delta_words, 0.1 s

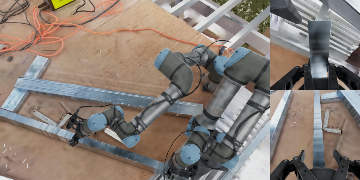R -338 1157 395, -57 81 10, 31 10 95, 88. L 176 1215 220, -18 98 -5, -30 -11 -95, 44. Camera 1287, 0 86 51, 100 0 0

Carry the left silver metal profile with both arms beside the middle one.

R left 3 down 4 away 2 tipaway 0 close 17 L close 40
